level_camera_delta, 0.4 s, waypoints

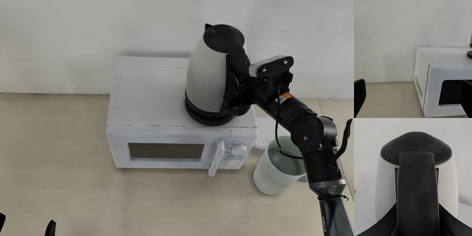R 163 502 449, -44 29 85, 89 1 45, 30. L -275 628 143, 12 2 99, 99 -4 -11, 99. Camera 981, 4 84 54, 100 -4 0

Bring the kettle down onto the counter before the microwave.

R400489361501467500470 L500500500
